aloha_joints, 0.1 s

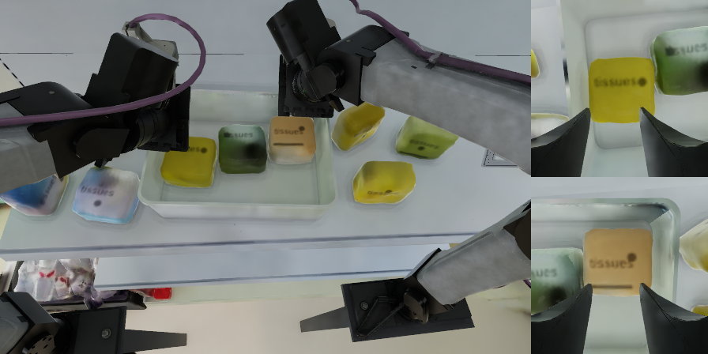R joints 33 93 74 -38 23 32, 352 -138 155, 63 -6 -77, -10 -99 -1, 46. L joints -42 82 61 -27 -21 -23, 306 100 164, 70 -14 -70, -19 -98 2, 47. Camera -32 -10 618, 46 -9 -88, -10 -99 5
[-0.734, 1.438, 1.068, -0.476, -0.371, -0.409, 0.54, 0.574, 1.627, 1.283, -0.657, 0.401, 0.565, 0.52]

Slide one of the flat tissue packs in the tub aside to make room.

[-0.767, 1.477, 1.041, -0.415, -0.440, -0.453, 0.52, 0.580, 1.637, 1.268, -0.645, 0.443, 0.600, 0.52]
